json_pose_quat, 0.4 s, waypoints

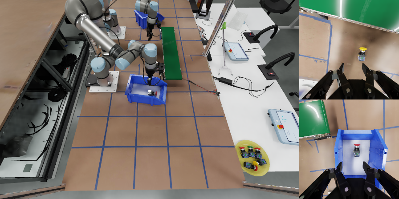R 420 -490 172, 0 0 -100, -13 -99 0, 70. L 407 97 131, -15 -4 -99, 23 -97 0, 64. Camera 408 -1133 1016, 1 49 -87, 100 -1 0
{"right": {"position": [0.420, -0.490, 0.172], "rotation": [0.000, -0.998, 0.066, 0.001], "gripper": 0.070}, "left": {"position": [0.407, 0.097, 0.131], "rotation": [0.010, 0.990, 0.116, -0.076], "gripper": 0.064}}

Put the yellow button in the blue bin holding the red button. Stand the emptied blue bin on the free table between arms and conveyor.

{"right": {"position": [0.414, -0.336, 0.201], "rotation": [0.000, -1.000, 0.013, 0.001]}, "left": {"position": [0.420, 0.253, 0.180], "rotation": [0.005, 0.985, 0.168, -0.047], "gripper": 0.060}}
